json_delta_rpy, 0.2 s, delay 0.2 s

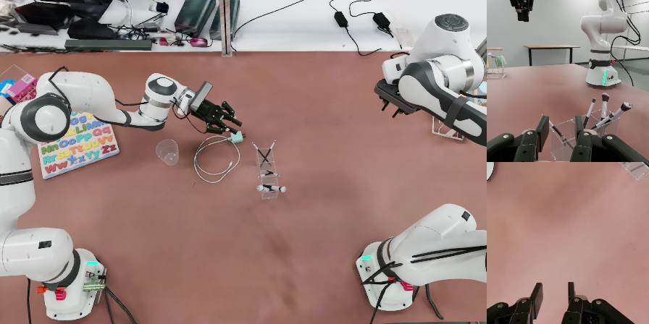R 419 -509 344, 0 0 -100, 68 73 0, 35. L 463 -24 181, -47 -87 -17, -88 47 3, 36. Camera -167 -20 1220, 43 -2 -90, -3 -100 1

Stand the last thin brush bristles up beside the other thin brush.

{"left": {"grip": 0.39}}
